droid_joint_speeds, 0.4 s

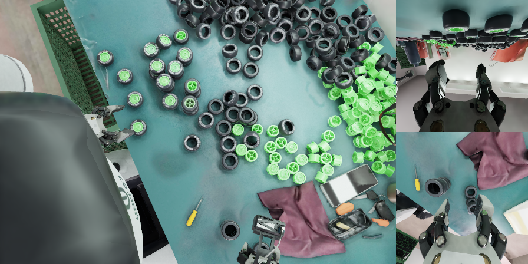R joints -70 -22 50 -124 -35 0 64, 312 -225 123, 22 25 -94, 75 -66 0, 61. L joints 155 -96 -93 -113 -83 9 -30, 137 237 102, 92 -8 -38, 9 100 0, 67. Camera 227 -46 1029, 8 18 -98, 91 -43 0

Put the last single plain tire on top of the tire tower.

[-0.03, -0.06, -0.07, 0.35, -0.13, -0.29, -0.26, 0.49, 0.00, 0.00, 0.00, 0.00, 0.00, 0.00, 0.00, 0.44]
